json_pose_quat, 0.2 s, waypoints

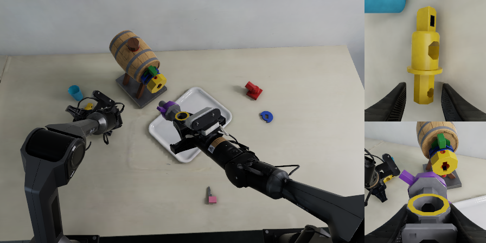R 319 -13 214, 73 57 -38, 56 -82 -16, 38. L 415 335 28, 31 64 -71, -25 -67 -71, 40. Camera 2 -4 857, 44 -1 -90, -3 -100 0
{"right": {"position": [0.319, -0.013, 0.214], "rotation": [0.226, -0.806, -0.202, -0.509], "gripper": 0.038}, "left": {"position": [0.415, 0.335, 0.028], "rotation": [0.370, -0.907, 0.175, -0.098], "gripper": 0.040}}

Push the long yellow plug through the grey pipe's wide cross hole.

{"right": {"rotation": [0.226, -0.805, -0.203, -0.509], "gripper": 0.025}, "left": {"position": [0.416, 0.335, 0.026], "rotation": [0.361, -0.911, 0.174, -0.100], "gripper": 0.006}}
